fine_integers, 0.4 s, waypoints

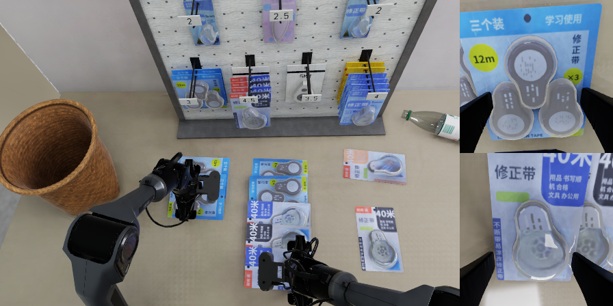R 165 -58 32, 21 4 -98, 98 1 21, 89. L 356 227 31, 17 -1 -99, -99 1 -17, 99. Camera 4 -2 927, 48 13 -87, 8 -99 -11
16517,-5754,3192,21122,21379,2727,8855,35594,22689,3052,-21259,21451,-1884,9913

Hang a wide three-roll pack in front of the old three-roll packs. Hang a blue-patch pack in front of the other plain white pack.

16664,-6101,2677,21152,21297,2479,8900,36056,22597,2729,-21219,21425,-1913,9980
